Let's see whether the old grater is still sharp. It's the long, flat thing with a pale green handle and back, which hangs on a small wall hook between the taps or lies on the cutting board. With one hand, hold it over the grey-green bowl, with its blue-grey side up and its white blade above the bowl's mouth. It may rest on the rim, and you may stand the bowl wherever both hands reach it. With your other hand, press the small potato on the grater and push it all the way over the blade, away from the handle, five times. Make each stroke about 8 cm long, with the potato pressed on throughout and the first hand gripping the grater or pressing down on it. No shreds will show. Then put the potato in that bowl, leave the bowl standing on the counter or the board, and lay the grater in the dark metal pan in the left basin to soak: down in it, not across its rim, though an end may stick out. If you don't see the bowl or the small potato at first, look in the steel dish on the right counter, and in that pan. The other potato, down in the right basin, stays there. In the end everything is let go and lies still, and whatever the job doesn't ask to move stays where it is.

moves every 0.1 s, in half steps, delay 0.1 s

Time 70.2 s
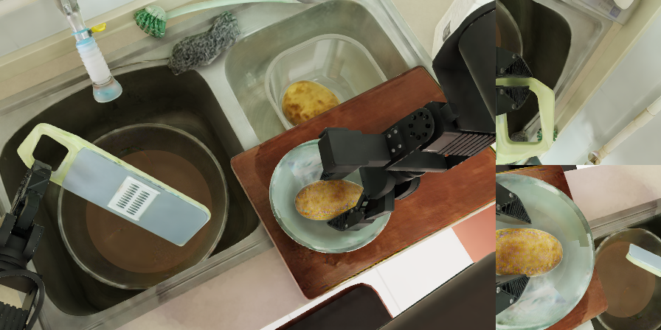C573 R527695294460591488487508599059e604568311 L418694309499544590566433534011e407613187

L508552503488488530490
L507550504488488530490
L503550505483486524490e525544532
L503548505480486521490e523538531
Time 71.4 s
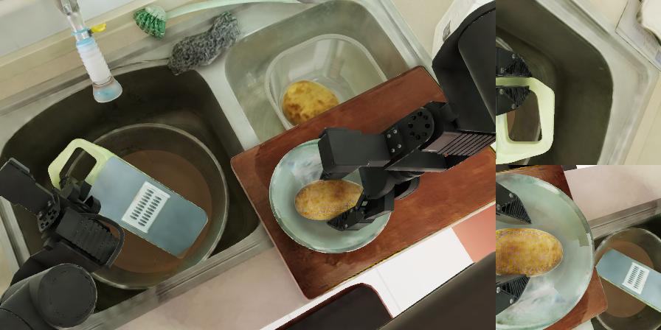C573 R527695294460591488487507599059e604568311 L416725309460578547563486577011e418627212

L483514513482490502490e522510535
L488506511491494501490e513508517
L489506507494494500490
L487512500489494501490
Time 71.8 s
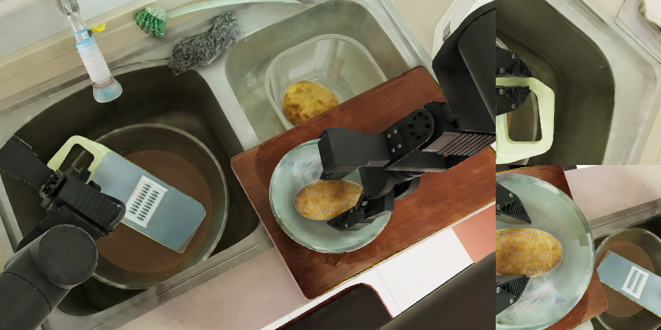C573 R527695294460591488487507599059e604568311 L414728311457583535558495582011e422628219

L490506505491494501490
L489502509494494500490
L489504507494494500490
L487504506493494502490
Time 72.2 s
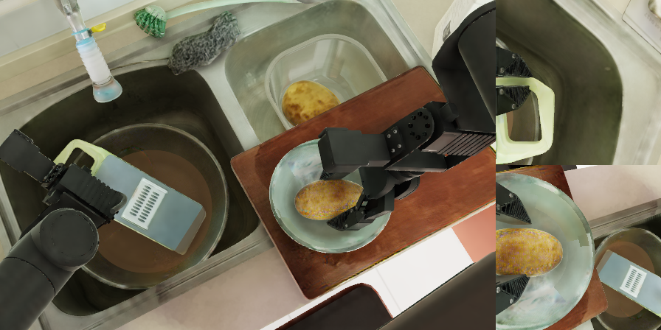C573 R527695294460591488487507599059e604568311 L414731310456585528555500583011e424629223

L490504505493496502490
L492500506
L492498504
L493498502
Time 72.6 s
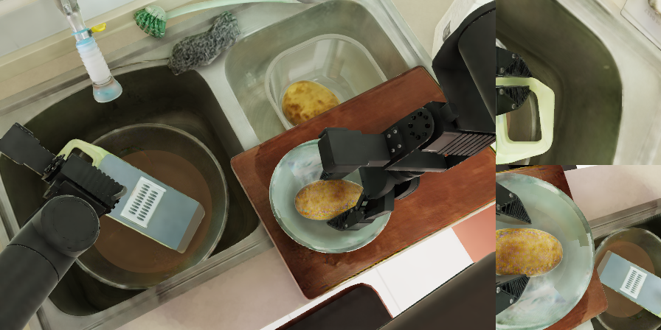C573 R527695294460591488487507599059e604568311 L413732311455586523553504585011e426629226

L493498502
L495498503
L497496503
L497498501
